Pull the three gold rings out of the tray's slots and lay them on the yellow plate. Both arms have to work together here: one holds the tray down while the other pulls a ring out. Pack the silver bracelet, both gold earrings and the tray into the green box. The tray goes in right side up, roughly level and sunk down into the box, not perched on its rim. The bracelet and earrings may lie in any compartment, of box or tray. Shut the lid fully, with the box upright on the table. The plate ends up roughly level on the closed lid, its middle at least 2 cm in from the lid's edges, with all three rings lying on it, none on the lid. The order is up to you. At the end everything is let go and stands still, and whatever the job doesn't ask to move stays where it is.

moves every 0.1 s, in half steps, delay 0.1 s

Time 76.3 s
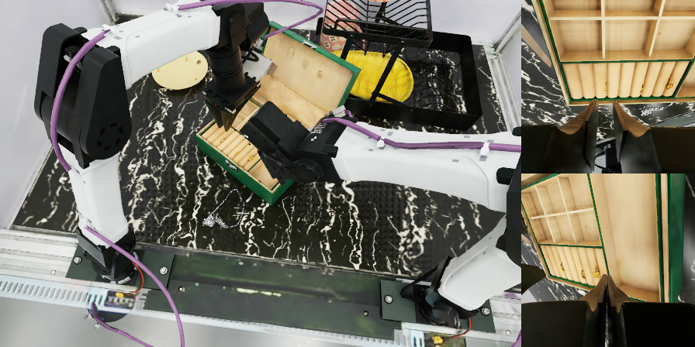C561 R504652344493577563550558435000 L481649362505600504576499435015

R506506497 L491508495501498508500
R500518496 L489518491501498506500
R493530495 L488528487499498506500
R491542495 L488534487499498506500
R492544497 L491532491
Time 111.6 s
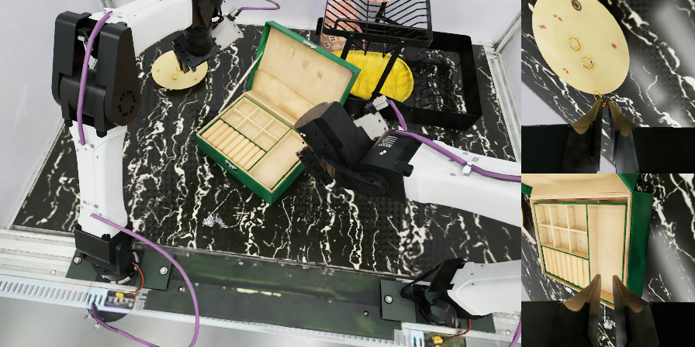C561 R526644343487566574565562456024 L453657412478587545551549430006

R558386584588434496519 L491508596535512528494
R546380587594434493531 L498504571530508517494
R542374588600434493519 L502508552527504509494
R525372580598438493531 L504512534521502504494
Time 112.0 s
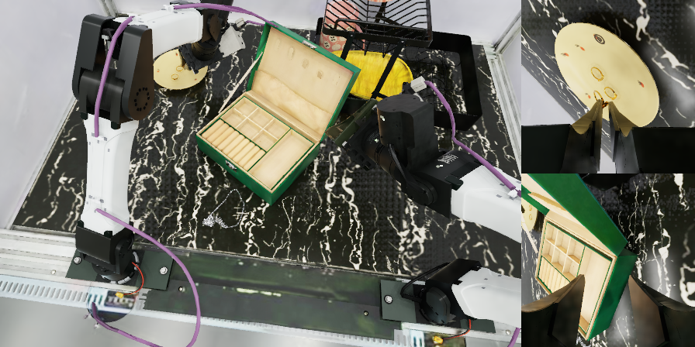C561 R542642354473548584575565487059 L451663421471579553542561432006

R514372571594442493519 L505520524514502502494
R496382553580452495515 L506512521512502501494
R486390536570460496500 L506504519512502501494
R480398520556470498500 L508492517512502499494
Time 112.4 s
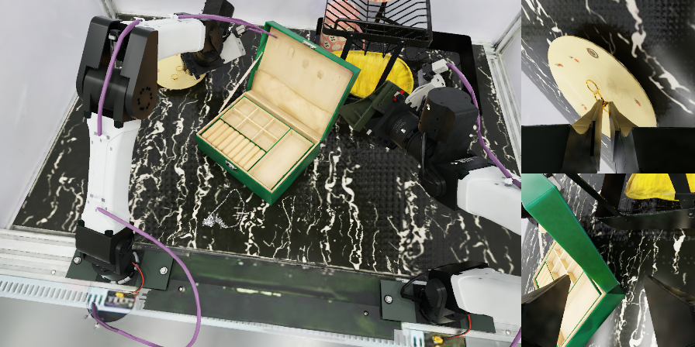C561 R547638362460528587576563515079 L451668421470578555541562433006

R483406512546480501500 L506486517512500499494
R487416510538486502500 L508484515510500499514
R493422511534490502500 L506482515510500499505
R495428509530492503500 L506482513510502501500
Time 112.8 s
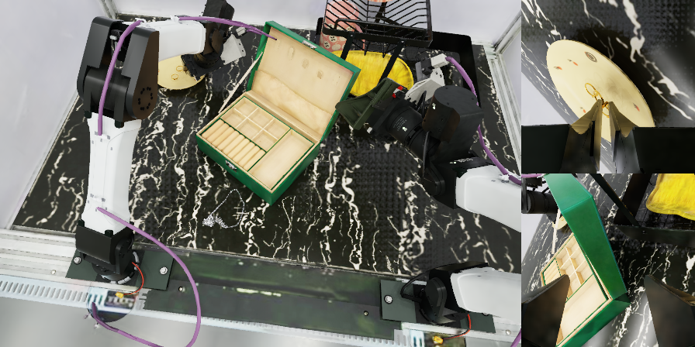C561 R545635363453521586575561526079 L451669422471578555541563433015

R497432508528494503500 L506482515510502501495
R497434508527496503500 L506482513510500501500
R497434508526496501500 L506482513508500499500
R497434508526496501500 L508482513508500499500
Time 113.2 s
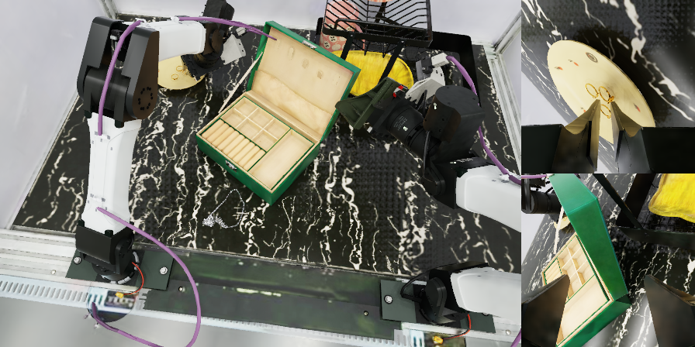C561 R545634363453521586575561527079 L451669422470578556541563434011

R497436508527496503500 L508482513508502499520
R499434508527496503500 L508482513508502499520
R499434508527496503500 L508482513508502499516
R497434508527496503500 L508482513508500499500
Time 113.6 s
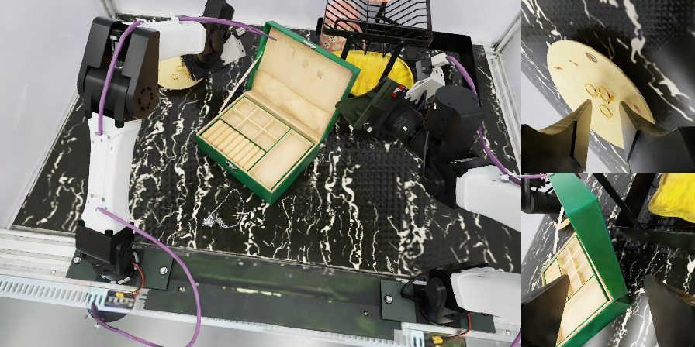C561 R545634363453521586575561527079 L451669422470578556541563434030

R497434508527496503500 L508482513508500499500
R497434508527496503500 L508482513508500499500
R497434508527496503500 L506482513508500499500
R497434508527496503500 L509466507508500499500
R497438508525496503500 L510448503508500499500
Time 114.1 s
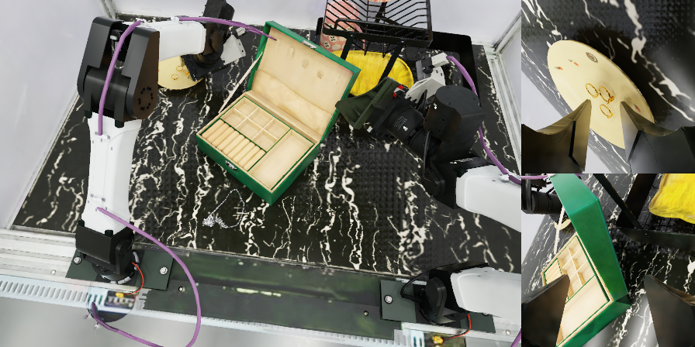C561 R545634363453520586575560528079 L451669422470578556540563434031

R499444506522496502500 L515416488508500495500
R501452506518498502500 L517384476507498489500
R501462506514498500500 L531360436502492466500
R500466504512500501500 L546344406501488439500
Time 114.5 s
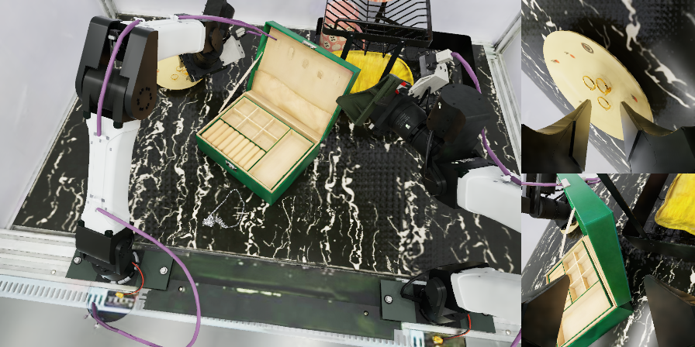C561 R545631363451515586574559532079 L450666419469579553541561432031

R498468504510500501500 L566358370497484416500
R498468504510500503500 L576392338491486404500
R498468504510500503500 L588440319485490403500
R500470504510500503500 L600470316483494405500
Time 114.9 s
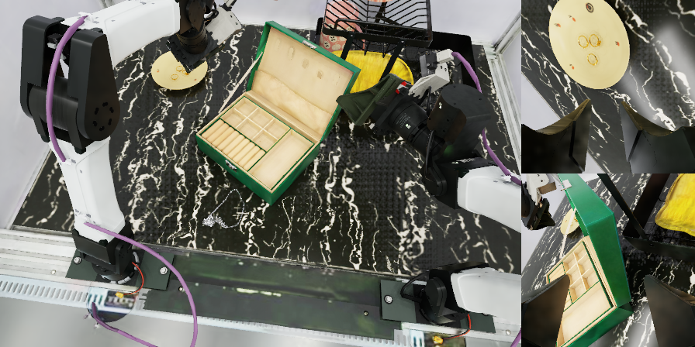C561 R545630363451514586574559532079 L456646401493585552563545436031

R500470504508500501500 L609482327488498415500
R498472504508500501500 L621478341497500420500
R500472504508500501500 L615478374505500433496
R500472504508500501500 L603482400510500443500
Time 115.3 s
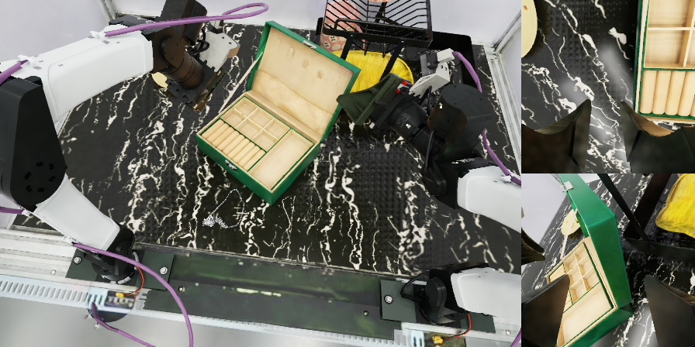C561 R545630363451514586574558533079 L469647369524587544575512435030

R498472504508500501500 L578500443509498457500
R500474504508500501500 L557520469509498469500
R500472504508500501500 L538528496509498477500
R500472504508500501500 L529528509510498481500
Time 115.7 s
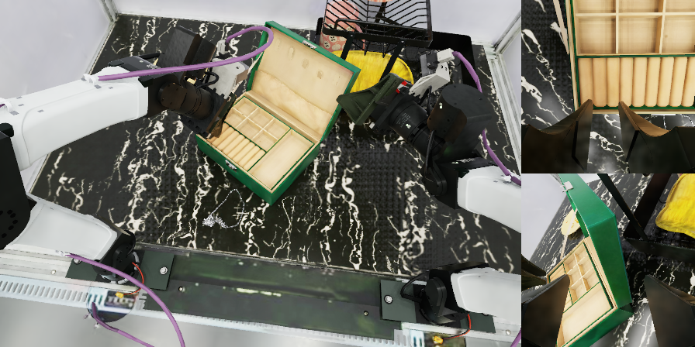C561 R545630363451514586574558533079 L476653359533584544576504435028

R500472504508500501500 L526516515510500483500
R500472504508500501500 L526508517510500485500
R498472504508500501500 L526504515510502485500
R498474504508500501500 L521510506507502489500
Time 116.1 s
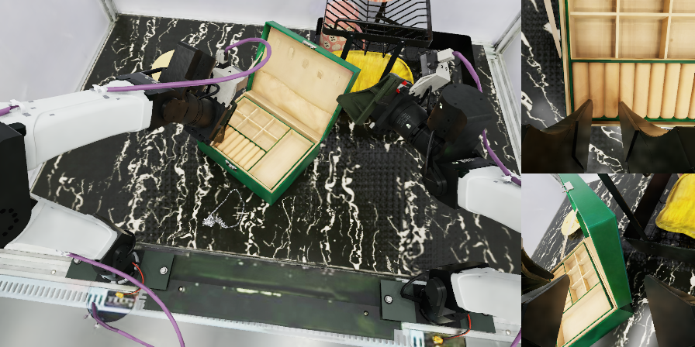C561 R545629363451513586574558533079 L477656361535581547577504436028

R498478504506500501500 L516510500503502490500
R498482504 L516506498499502492500
R498482504 L512504499499502492500
R498482504 L512504497499502494500
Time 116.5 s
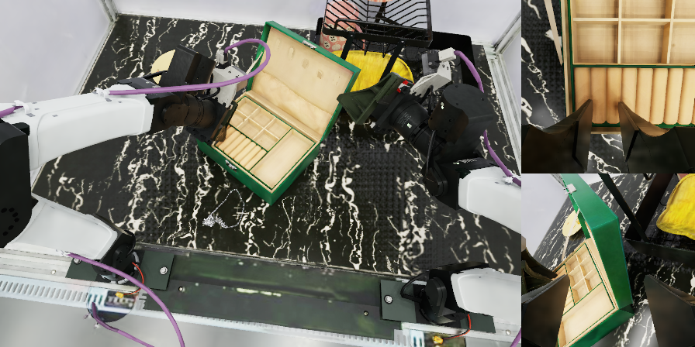C561 R545629363451513586574558534079 L477657362536579549577504437027

R498482504 L512504497499502494500
R498482504 L513504494499504494500
R498482504 L512504497499502494500
R498482504 L512504497499502494500
R498482504 L512504497499502494500
R498482504 L512504497499502494500
R498484504 L512504497499502494500
R500490504 L509504495497502494500
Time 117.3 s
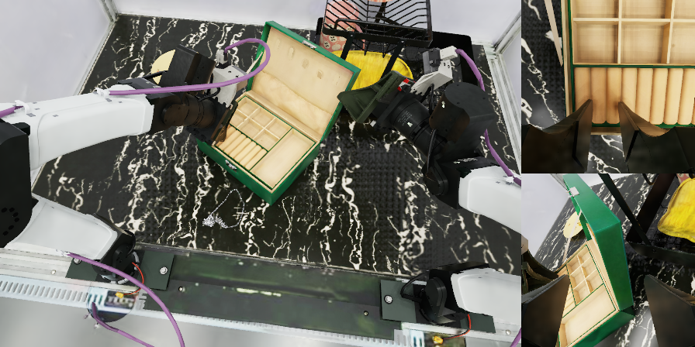C561 R545627364451511587574558535079 L478656362537579550577504437027

L508504495
L505504493
L507504493
L507504493
R495502513504500498500 L507504493
R493502523507502493500 L507504493
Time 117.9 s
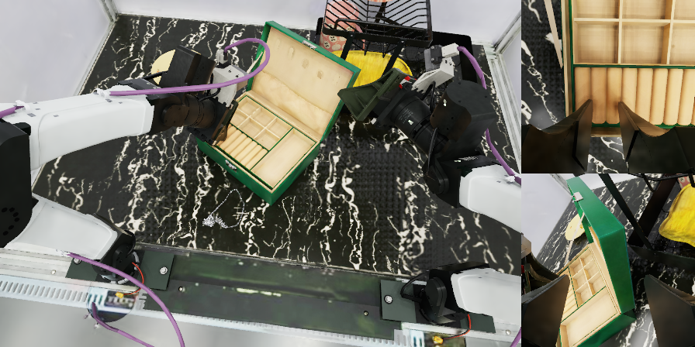C561 R545626364451510587574557535079 L478656362537578550577503437027

R479504545505502493500 L505504493
R471514562 L507504493
R467516566 L507504493
R469518560 L505504493
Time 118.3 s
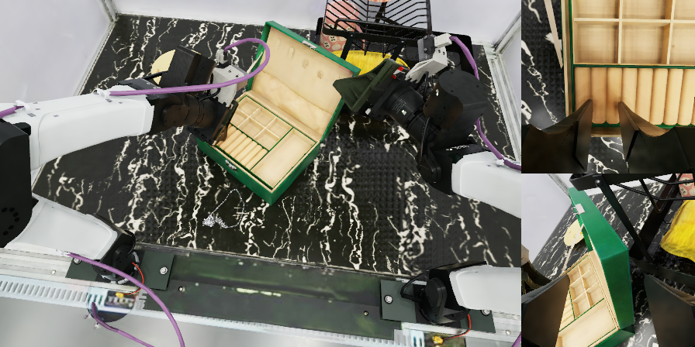C561 R541625372450508586575555538079 L478656362537578550577503437027

R473508529507500489500 L507504493
R474498501514494482500 L507504493
R471492477521488471500 L507504493
R468488465526484463500 L505504493
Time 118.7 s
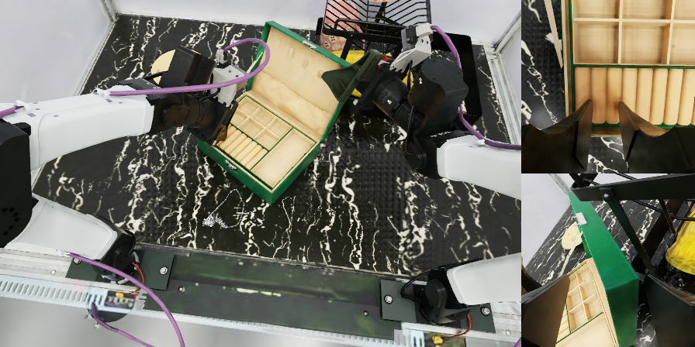C561 R537625375449507586576550541079 L478656362537578550577503437027

R465486454527480457500 L505504493
R462494448527480453500 L507504493
R459502442525480451500 L503488488
R455504441524480449500 L498472482
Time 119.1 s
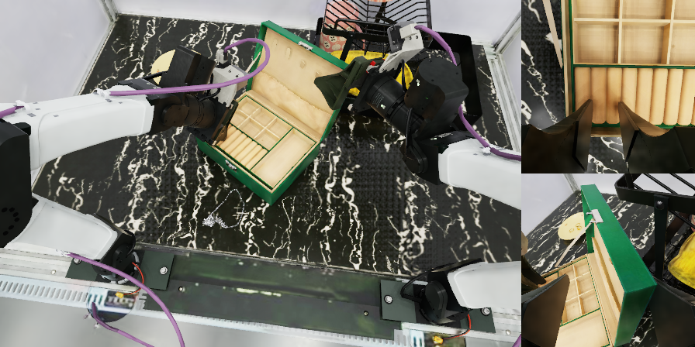C561 R532621369443506582580526554080 L478656362537578550577503437027

R455512439522482449500 L487444475495500494500
R457522442520484447500 L476416468495496491500
R457530444520488445500 L460404482490480479500
R459536444520492445500 L449398508488464467500
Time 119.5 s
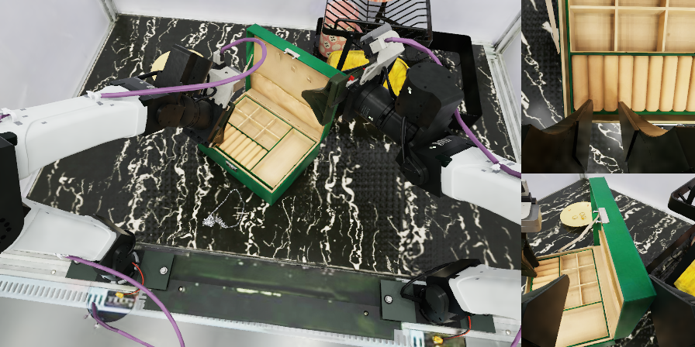C561 R525619361437508577577500563080 L475652358538580547578499438027

R457544440522492441500 L430416542483442454500
R457552438523494437500 L421436553478432444500
R461564440524496431500 L423452563475426436500
R465574440524498427500 L428456573476424434500
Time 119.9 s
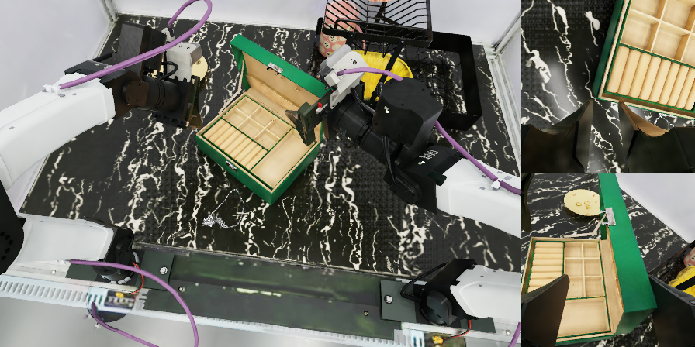C561 R515620352434512574570472566080 L460646365536577552593476471027

R472586445524498425500 L435462584478424432500
R478594450522500425500 L436460596482422432500
R485608457522500425500 L433458606486420431500
R489618459522500423500 L428458613488420433500
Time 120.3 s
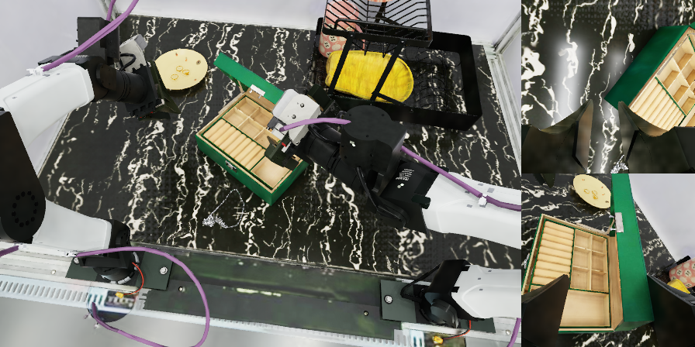C561 R507625343434519573554444563080 L447649375535577553584449518027

R496622464520500425500 L427466617491420435500
R501616470520500431500 L427472619491420437500
R511594477518504446500 L437486618494428444500
R520572480515504458500 L445496617496434450500
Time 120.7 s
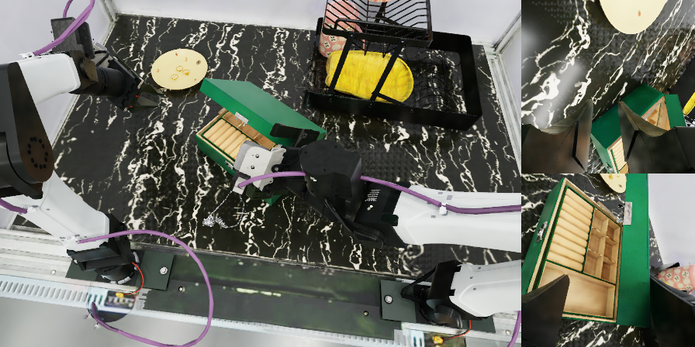C561 R503637338438530573533426559080 L437654386533575557556435552027

R535548468511506473500 L467506604504454465500
R545536457506508483500 L484512590510470479500
R554532444503508488500 L492500573515484490500
R558520441501508492500 L495486563518492498500
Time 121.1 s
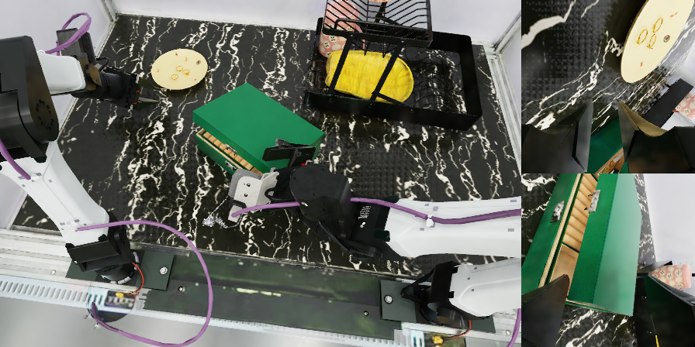C561 R505642333441533574523420555080 L432663396532574559530433568027

R567508448492514499500 L492470551520496502500
R573508455482522502500 L493462543519498504500
R589510470463532510500 L492460537517500504500
R602518478447540514500 L493462531515500504500
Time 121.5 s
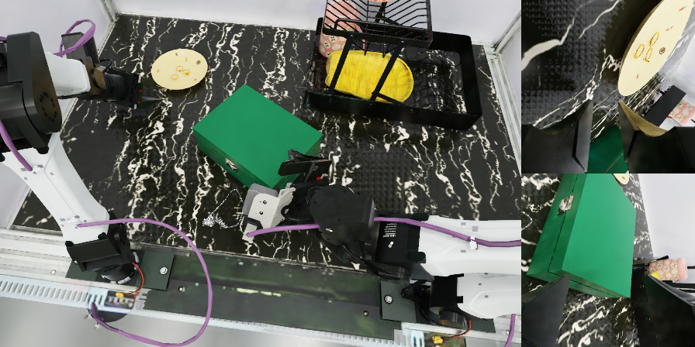C561 R511636325440530574531423556080 L432665400532572562526431567027

R608522490436544517500 L493464529513500505500
R604514496428548522500 L493464529513500505500
R600520497424546523500 L493466527512500503500
R596528491420540523500 L493466527513500505500
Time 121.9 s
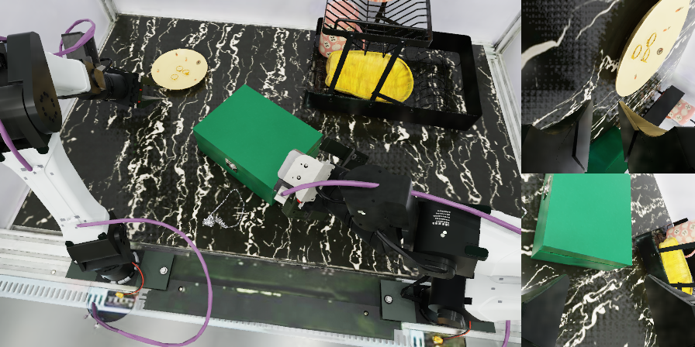C561 R522630326448538577551442563080 L432665400532572562526431567027

R591534486418538523500 L493466527511500505500
R587532482418536525500 L493466525511500505500
R572530476422530525500 L493468525510500503500
R559528471428524524500 L493468525511500505500
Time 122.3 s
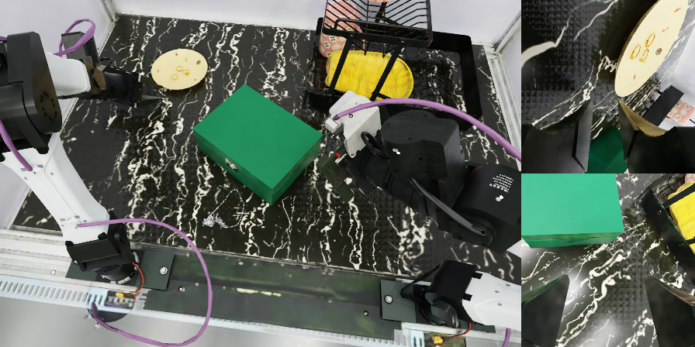C561 R538627330458554573575476562080 L432665400532571562526430567027

R538530465442516519500 L493468525511500505500
R522532463451508514500 L493468525511500505500
R506536465462502506500 L493468525511500505500
R501536470472500501500 L493468525511500505500
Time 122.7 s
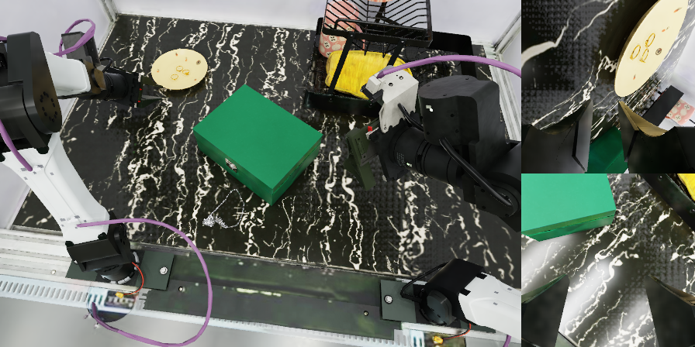C561 R543626329457562565581495559080 L432665400532571562526430567027

R502532478478502498500 L493468525511500505500
R504528483482502498500 L494474519508500503500
R504526485483502496500 L495482511
R505524487485504496500 L498490504
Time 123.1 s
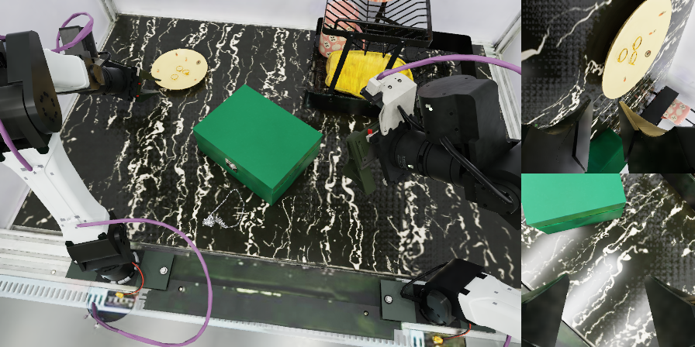C561 R543627327455564562580498560080 L432662403531570565527428564027

R505524487485504496500 L498490502
R505524489487504495500 L498490502
R505524489487504495500 L498490504
R505524489487504495500 L498490502
R505524489487504495500 L496490502
R505524491487504495500 L498490504
R505524489487504495500 L498490502
R505524489487504495500 L498490502
R505524489487504495500 L498490502
R505524491487504495500 L498490502
R505524491487504495500 L498490502
R505522491487504495500 L498490502
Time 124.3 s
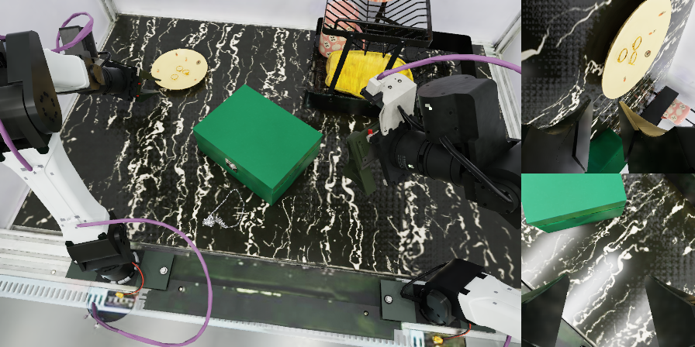C561 R543628327456565562581498559080 L432662403531570565527428564027

R505518491490504497500 L498490502
R505516491492504497500 L498490502
R503516492492502497500 L498492502
R503516492492502497500 L498492502
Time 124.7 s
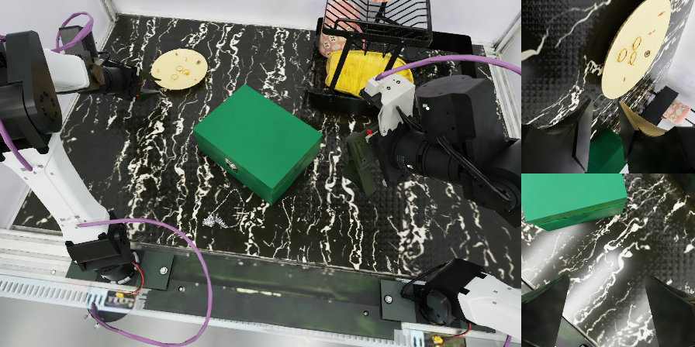C561 R543628327456566561581499559080 L431662403531569565527428564027

R505516493492502497500 L498492502
R505516493492504497500 L498492502
R503516494492502497500 L498494500
R503516492492502497500 L498496500
R503516492492502497500 L498496498
R503516492492502497500 L500496498
R503516492492502497500 L507506509
R505516493492502497500 L512516519
R505516493492502497500 L515524528
R503514494492502497500 L516536534
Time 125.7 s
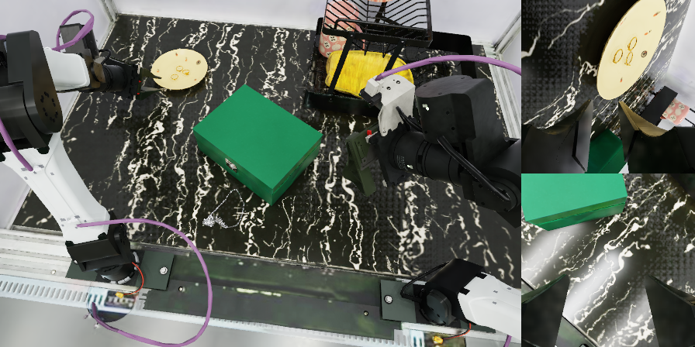C561 R543628327456566561581499559080 L433661405531568566528427562027

R501512494494502499500 L511544529
R501512494494502499500 L509544523
R502510496 L506534519
R502510496 L506528519
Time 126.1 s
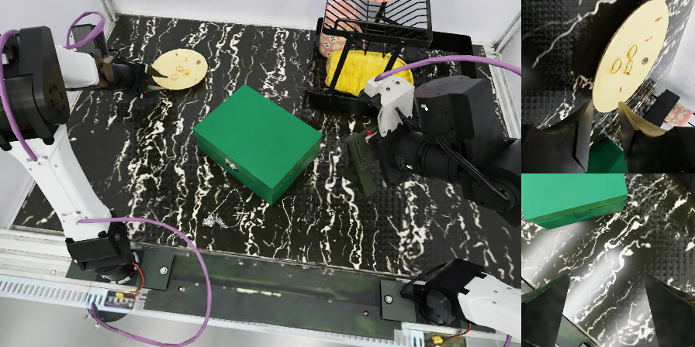C561 R543628327457567561581499559080 L434665409531569566528428563027

R502510496 L504524514
R502510496 L501522508
R504510496 L500520504
R504510496 L500518502
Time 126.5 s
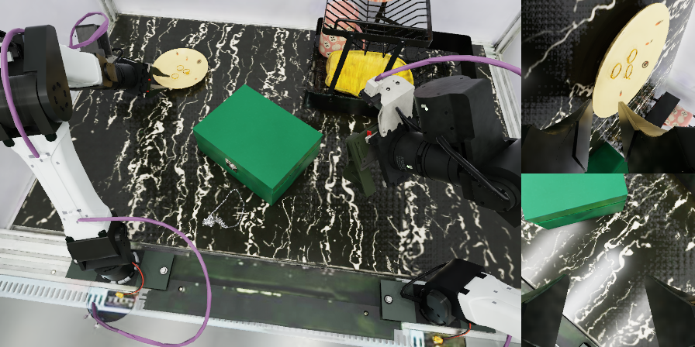C561 R543628326457567561581499559080 L435666410531569566528427562027

R502510496 L500520502
R501510494 L500518502
R502510496 L500520502
R504510496 L500520502
R504510496 L500518502
R502510496 L500518502
R502510496 L500518502
R502510496 L500518502
R502510496 L500518502
R502510496 L500518500
R502510496 L500514500
R504510496 L500506500
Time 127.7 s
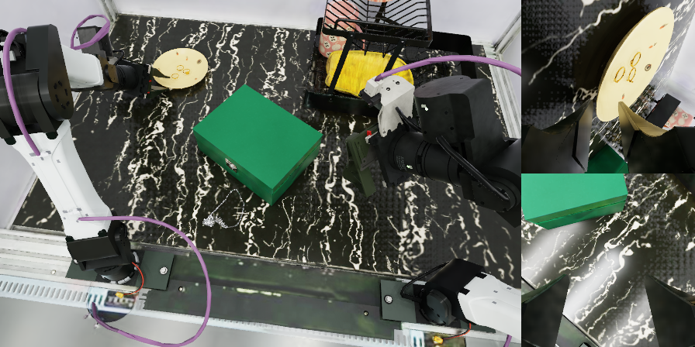C561 R543628326457567561581499559080 L435668411530569566528428563027

R504510496
R502510496
R502510496
R502510496
R504510498
R504510496
R502510496
R502510496
R502510498
R504510498 L502504500500500500495
R504510498 L502504502500500500495
R502510496 L502506502500500500494
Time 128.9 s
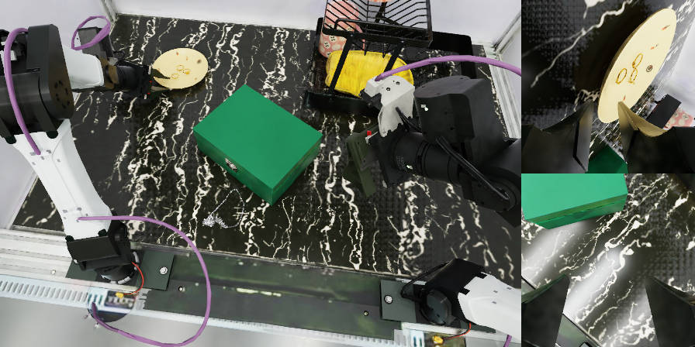C561 R543629326457567560581500558080 L435668411530569566527428563025

R502510496 L502506502
R502510496 L502506502
R504510498 L502504502
R504510498
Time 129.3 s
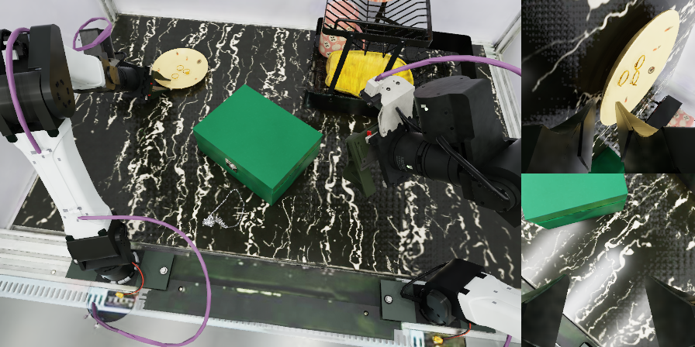C561 R543629326457567560581500558080 L435669411530569565527428564021

R504510498
R502510496
R502510496
R502510496
R504510498 L500500500500500500479
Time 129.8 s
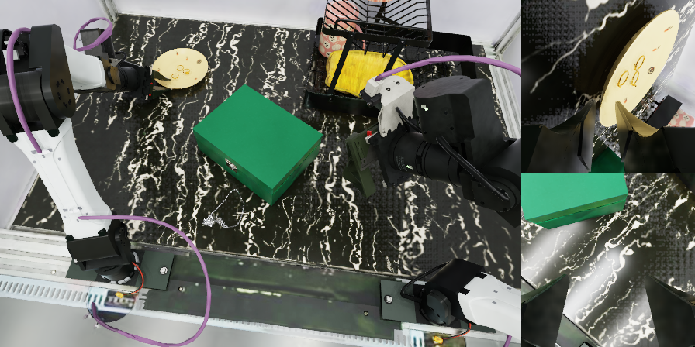C561 R543629326457567560581500558080 L435669411530569566527428563021

R504510498 L500502500500502500479
R502510496 L500502500500502500487
R502510496 L500504496
R502510496 L500504496
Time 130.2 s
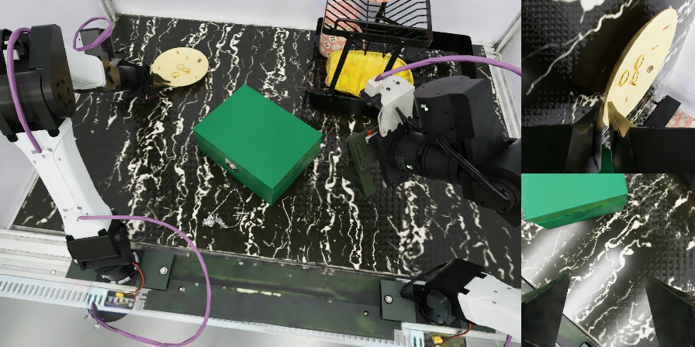C561 R543629326457567560581500558080 L435669412530568566527427562005

R504510498 L499504494
R502510496 L499504494
R502510496 L499504494
R502510496 L499504494
R504510498 L499504494
R504510498 L501504494
R502510496 L501504494
R502510496 L503504494
R502510496 L501504494
R504510498 L501504494
R504510498 L501504494
R504510498 L503504494
R502510496 L504504496
R502510496 L504504496
R502510496 L501504494
R504510498 L501504494
R502510496 L501504494
R502510496 L503504494
R502510496 L503504494
R504510498 L501504494
R504510498 L501504494
R502510496 L502504496
R502510496 L502504496
R502510496 L502504496
R504510498 L502504496
R504510498 L502504496
R504510498 L502496496500500498496
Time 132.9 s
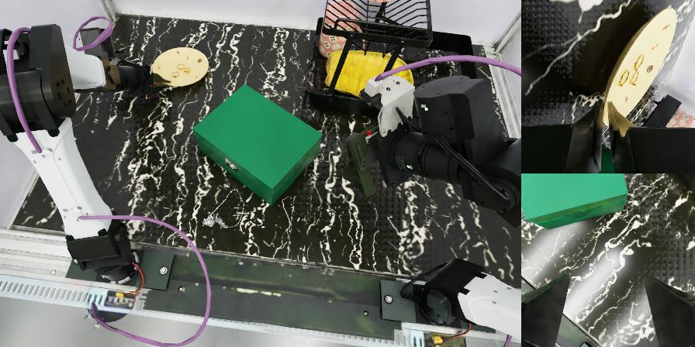C561 R543629326457567560581500558080 L435669412531568566528427562005

R502510496 L502486496504500498496
R502510496 L502470496508500495496
R502510496 L502454496513500492496
R504510498 L507434493513500492496
R502510498 L509414489513500492496
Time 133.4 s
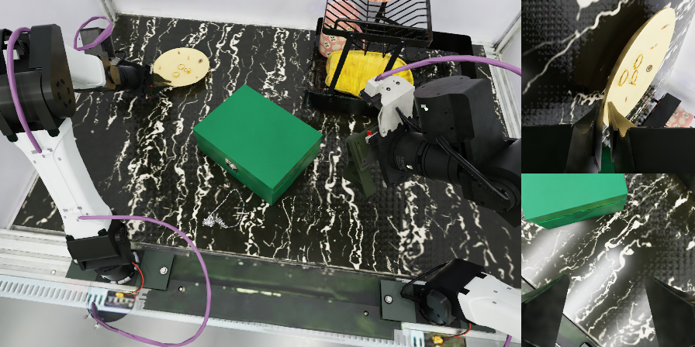C561 R543629326457567560581500558080 L436668411532568566528426562005

R502510496 L519394472513502494496
R502510496 L531384456513504494496
R504510498 L553386432511508495496
R504510498 L567396414508510495496
